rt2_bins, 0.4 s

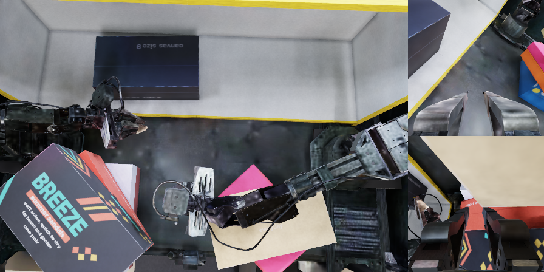R -137 40 230, 15 68 -71, -99 11 -11, 18. L 48 148 174, 13 -87 -48, -82 -37 44, 17. Camera -147 -29 989, 20 1 -98, 4 -100 0

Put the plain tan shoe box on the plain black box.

0 113 97 143 121 122 132 218 119 117 135 134 137 122 217
